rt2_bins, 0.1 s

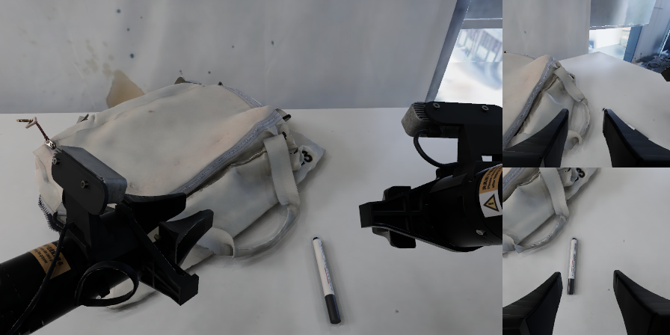R 251 -189 168, 58 17 -80, 12 -99 -12, 53. L 258 46 175, 73 -64 -23, -66 -76 2, 36. Camera -2 -25 449, 78 1 -63, 0 -100 -1

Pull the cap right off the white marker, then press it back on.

0 130 134 122 124 137 127 121 124 119 121 130 128 123 163
